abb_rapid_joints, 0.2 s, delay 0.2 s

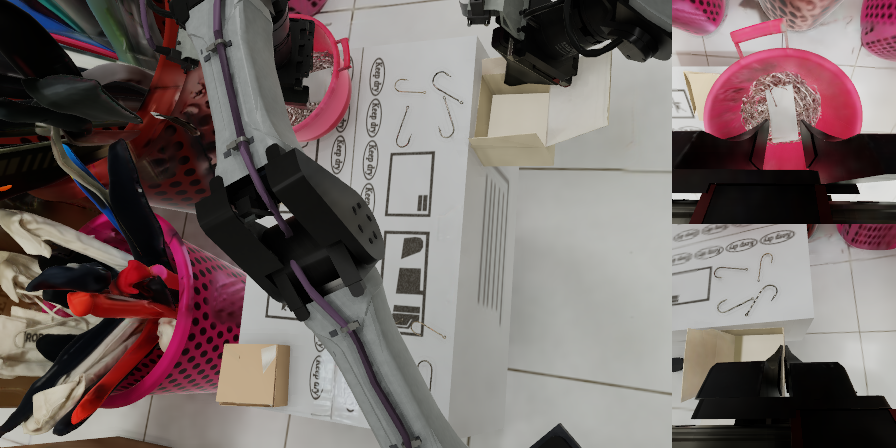R joints 4 114 33 41 -36 -18, 366 -106 -27, 59 62 -51, 67 -73 -12, 2. L joints -20 153 148 -72 -26 -62, 527 81 47, 34 34 -88, 72 -70 1, 48. Camera 0 5 697, 46 20 -86, -55 -70 -46
T_ROB_R: MoveAbsJ [3.7,113.6,33.0,41.2,-35.8,-17.7], vmax, fine, tool0;
T_ROB_R: g_MoveTo 1.8;
T_ROB_L: MoveAbsJ [-19.7,153.1,148.2,-71.9,-26.0,-62.5], vmax, fine, tool0;
T_ROB_L: g_MoveTo 48.1;

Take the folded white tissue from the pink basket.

T_ROB_R: g_MoveTo 0.3;
T_ROB_L: MoveAbsJ [-19.6,152.6,147.4,-71.7,-25.6,-62.6], vmax, fine, tool0;
T_ROB_L: g_MoveTo 0.0;
